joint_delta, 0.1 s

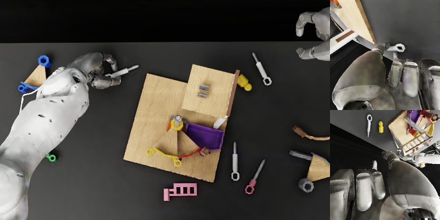R joints 101 -51 -16 70 -81 13 7, 583 -268 250, 2 26 -97, -100 6 0, 30, tips -50 -75 196, -46 -112 196, -26 -77 96, -8 -80 90, 10 -86 79. L joints 73 -28 -14 41 -57 -3 1, 572 180 13, 0 -55 -84, 88 40 -26, 21, tips -46 80 192, -44 110 193, -25 79 99, -6 81 93, 14 87 84. Camera 260 33 1030, 20 0 -98, 2 -100 0

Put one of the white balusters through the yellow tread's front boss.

R500500500500500500500502t500500500i500501500r500500500l500500500 L500500500500500500500479t503506497i502493497m500500500
